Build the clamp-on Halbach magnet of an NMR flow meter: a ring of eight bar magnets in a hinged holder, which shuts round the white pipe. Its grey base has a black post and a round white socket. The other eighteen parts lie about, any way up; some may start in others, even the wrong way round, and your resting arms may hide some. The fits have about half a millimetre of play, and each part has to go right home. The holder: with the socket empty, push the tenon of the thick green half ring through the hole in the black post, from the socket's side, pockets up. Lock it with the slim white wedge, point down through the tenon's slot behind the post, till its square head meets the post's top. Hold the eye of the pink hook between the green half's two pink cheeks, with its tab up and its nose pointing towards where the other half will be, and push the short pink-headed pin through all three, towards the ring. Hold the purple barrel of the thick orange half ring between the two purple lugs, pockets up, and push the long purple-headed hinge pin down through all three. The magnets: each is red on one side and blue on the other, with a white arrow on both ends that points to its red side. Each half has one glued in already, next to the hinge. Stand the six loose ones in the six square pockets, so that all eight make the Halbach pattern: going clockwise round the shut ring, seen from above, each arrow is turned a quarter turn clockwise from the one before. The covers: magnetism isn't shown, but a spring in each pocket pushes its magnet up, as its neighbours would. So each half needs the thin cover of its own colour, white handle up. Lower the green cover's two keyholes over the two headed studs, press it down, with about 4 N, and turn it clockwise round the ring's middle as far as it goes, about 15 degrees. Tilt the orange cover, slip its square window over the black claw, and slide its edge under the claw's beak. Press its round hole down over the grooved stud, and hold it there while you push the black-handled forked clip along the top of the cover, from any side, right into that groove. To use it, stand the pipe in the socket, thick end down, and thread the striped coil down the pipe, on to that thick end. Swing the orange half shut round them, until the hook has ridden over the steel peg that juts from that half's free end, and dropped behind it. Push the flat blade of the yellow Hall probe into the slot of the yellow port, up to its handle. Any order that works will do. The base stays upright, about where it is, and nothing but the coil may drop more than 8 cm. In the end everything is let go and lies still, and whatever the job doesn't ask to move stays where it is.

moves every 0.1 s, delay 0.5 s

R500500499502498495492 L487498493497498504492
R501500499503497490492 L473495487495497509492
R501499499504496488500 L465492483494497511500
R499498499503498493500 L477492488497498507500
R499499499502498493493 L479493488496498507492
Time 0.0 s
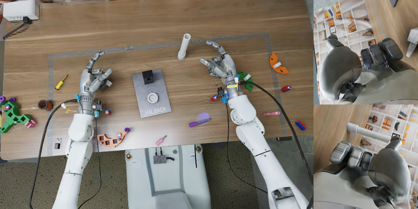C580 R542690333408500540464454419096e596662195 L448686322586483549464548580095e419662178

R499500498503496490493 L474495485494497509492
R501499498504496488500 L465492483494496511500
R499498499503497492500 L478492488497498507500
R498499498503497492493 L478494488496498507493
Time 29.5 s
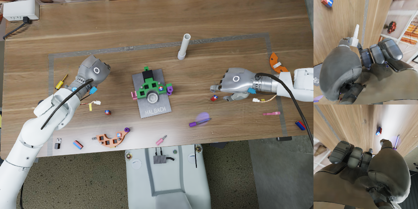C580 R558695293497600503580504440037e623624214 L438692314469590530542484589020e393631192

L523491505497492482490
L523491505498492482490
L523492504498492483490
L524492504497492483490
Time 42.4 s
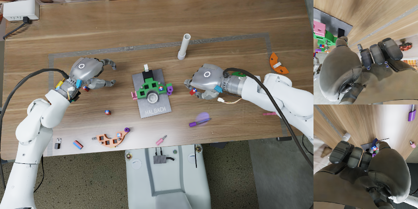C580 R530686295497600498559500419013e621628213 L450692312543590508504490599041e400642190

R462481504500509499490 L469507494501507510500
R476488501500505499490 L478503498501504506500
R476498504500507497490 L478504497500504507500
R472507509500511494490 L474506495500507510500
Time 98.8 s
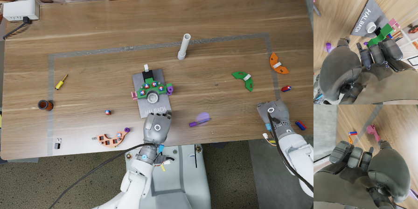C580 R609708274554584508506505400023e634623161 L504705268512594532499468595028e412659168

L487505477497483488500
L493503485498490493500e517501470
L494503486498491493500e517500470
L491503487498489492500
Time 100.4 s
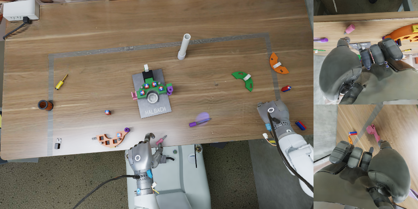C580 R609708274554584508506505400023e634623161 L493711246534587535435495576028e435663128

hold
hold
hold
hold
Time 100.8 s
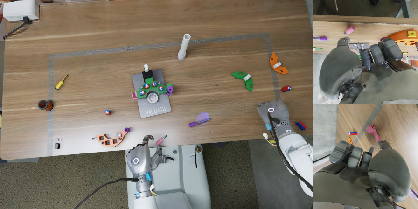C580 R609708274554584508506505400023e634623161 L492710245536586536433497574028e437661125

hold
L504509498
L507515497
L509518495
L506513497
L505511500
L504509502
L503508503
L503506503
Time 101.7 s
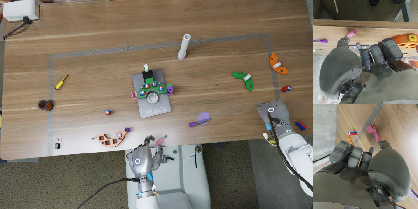C580 R609708274554584508506505400023e634623161 L494714245535586536432497574028e439662124

L502505503
L502504503
L502503503
L502502503
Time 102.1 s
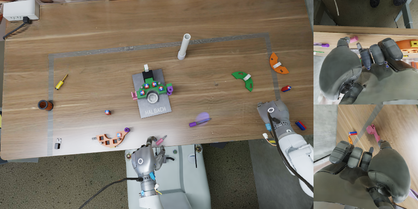C580 R609708274554584508506505400023e634623161 L496719244535587536432497574028e441662125

L502501502
L501501502500500500490
L501501501500500500490
L501500501500500500476
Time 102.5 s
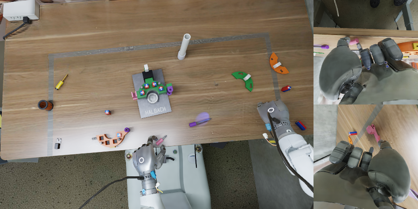C580 R609708274554584508506505400023e634623161 L496720245535587536432497574028e442663125

L501500501500500500481
L501500501500500500491
L501500500500500500491
L501500500500500500491
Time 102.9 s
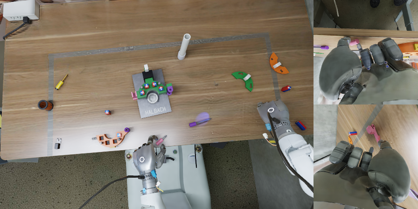C580 R609708274554584508506505400023e634623161 L496721245535587536432497574020e442663126

hold
hold
hold
hold
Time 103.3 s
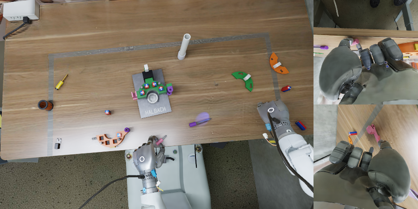C580 R609708274554584508506505400023e634624162 L497721246535587536432497573012e443663126

R505509500500501499500
R509517500
R510520499
R508516499
R507512501
R505510501
R505508501
R504507500500501500500
R504507500e497506499
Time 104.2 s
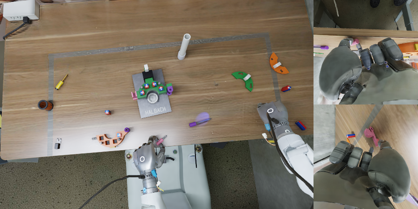C580 R612714274554584507505505400023e634625162 L497721246535587536432497573012e443663126

R503505500
R502504500
R502504501
R502504500
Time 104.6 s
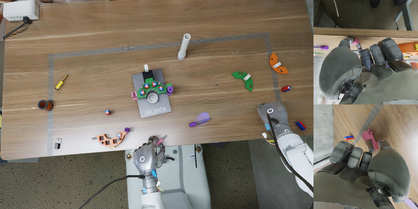C580 R614718274554584507505505400023e633626162 L497721246535587536432497573012e443663126

R501503500
R500501500499500500476
R500501500500500500476
hold
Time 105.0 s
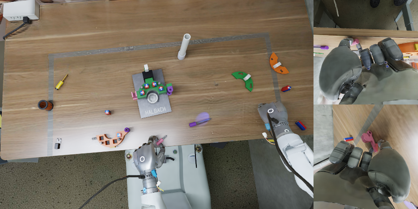C580 R615719274554584507504505400023e633627162 L497721246535587536432497573012e443663126

hold
hold
hold
hold
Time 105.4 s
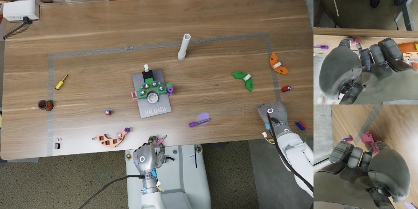C580 R615720274554584507504505400006e633627163 L497721246535587536432497573012e443663126

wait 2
R494488499500497500497 L494488504499501500491
R487477499500495500497 L488477509
R475478501501491499497 L477473504499504498491
R467486502502489499497 L472477494498506497491
R462494498502487499497 L464480488497506498491
R474497498501491500497 L477485493499504499491
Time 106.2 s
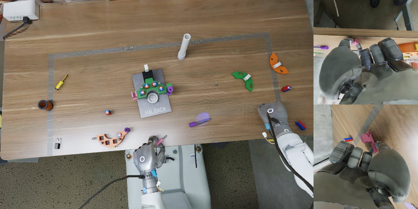C580 R615719274554584507505505400006e633627162 L496721245535587534433498574012e440662126

R474498497500491500497e499503499 L475485493499504499491
R470496498501490499497e498504500 L473485488497506497491
R462494498502488500497 L464481488497507499491
R473496499501491500497 L473484494499505500491
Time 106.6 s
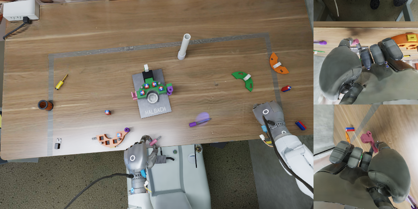C580 R604713274554582517519507402006e634624162 L487713244540587528438503578012e429658125

R473496499501491500497 L472484496499505500491
R469495500502489499497e498505504 L470484493496507498491
R462494499502487499497e497507504 L461480494496507499491
R473496499501491500497 L470484498499505500491
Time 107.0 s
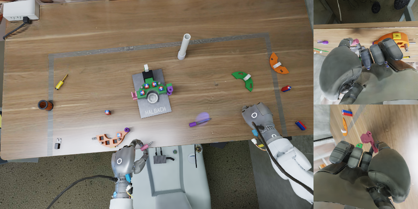C580 R595712274552582524530508405006e634624163 L479709240545587522443509582012e417650122

R473495499501491500497 L473488508497505500491
R468495499502489499497 L474490514492507497491
R460494499502486499497e496509508 L467486523493507498491
R474497499501491500497e495512501 L474487521498504500491
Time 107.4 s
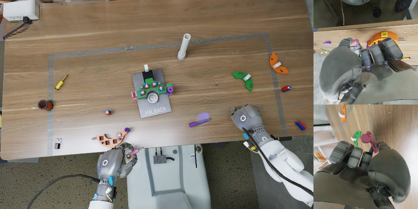C580 R582710273549581534546509411006e634625165 L468703236550586511452517586012e405637119

R475496499501492500497 L482492527497503500491
R470494500502490499497 L490497531492504497491
R461494498502487500497 L487495542492505498491
R474496499501491500497e495511505 L490496530496503499491
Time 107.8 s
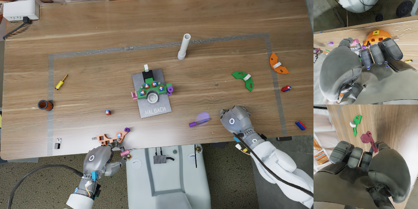C580 R570709273544579542558510419006e633626168 L459700238555584497461528588012e399631122

R475496499501491499497e494513505 L493498531496502500491
R470494500502490499497 L499502532492503498491e488499551
R464493500502488500497 L496499541493504498491
R474496499501491500497 L495499530496502500491
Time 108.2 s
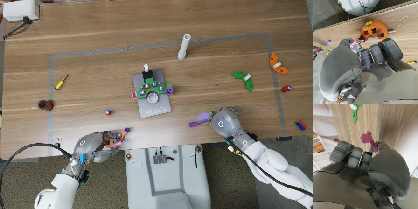C580 R558707273539578549568512428006e632630171 L454699249557581486467539586012e395633134

R474495499501491499497 L497500529495502499491
R468494499502489499497 L500502532492503498491
R463493499502487500497 L497501541492503498491
R474496499501491500497 L500499530496502498491
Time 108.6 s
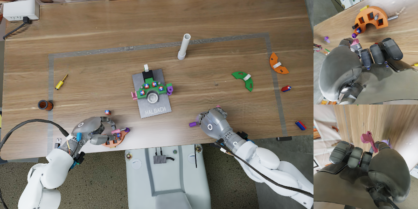C580 R547706273532577555578512438006e630634175 L452699261559577477471547583012e391635152

R475496500502491499497 L501500529495502498491
R469495500502489499497 L501502531493503498491
R462494499502487500497 L500501540493503498491
R476495501501492500497 L500499527496501498491
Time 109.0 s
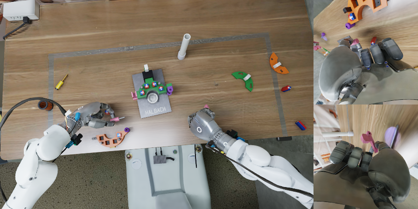C580 R535704272524575561586512451006e627637180 L451700273559573467475556579012e392637169

R477496500501492499497 L507501516498500499491
R470496500502489499497 L513504509498501500491
R462494499502487499497 L518504510
R477496500501492499497 L511502507
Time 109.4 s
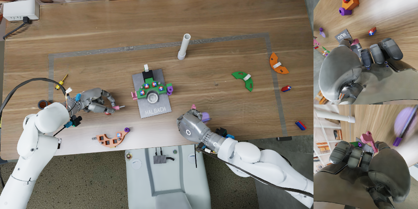C580 R524702272516574566592513464006e623642186 L451701285560569459479563575012e396640184

R477495500501492499497 L504501502
R471496500502489499497
R462494499502487500497
R477497500501492499497
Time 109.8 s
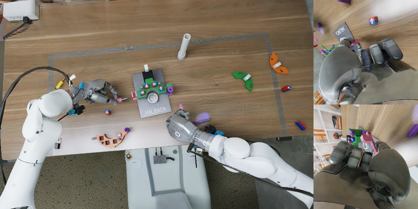C580 R514701272509573568596512475006e619646192 L454702290560567457480565573012e400640192

R477496500501492499497
R471496500502489499497
R466494499502488499497
R478497500501492499497
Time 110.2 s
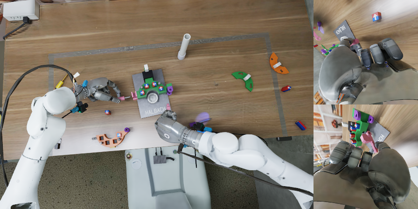C580 R501699271498571570599512491006e612649201 L456702291560567457480565573012e401641194

R482497501501494499497
R483498501502494499497
R482497499501494500497
R486498499501495499497
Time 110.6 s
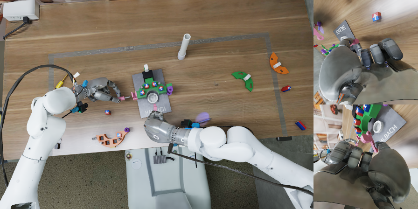C580 R490698271489570571599510505006e605651208 L456702291560567457480565573012e401641194

R490498501501496499497
R491498501500496500497
R493499501500497500497
R493499501501498499497
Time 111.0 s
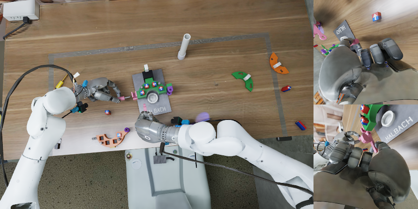C580 R483697271484569571599510512006e599651214 L456702291560567457480565573012e401641194

R493499500501497499497
R493498500501497500497
R497499501
hold
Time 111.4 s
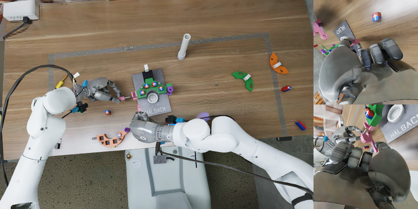C580 R478696271480569570598509518006e596651217 L456702291560567457480565573012e401641194

hold
hold
hold
R498499509500501499497 L501498502499501499491
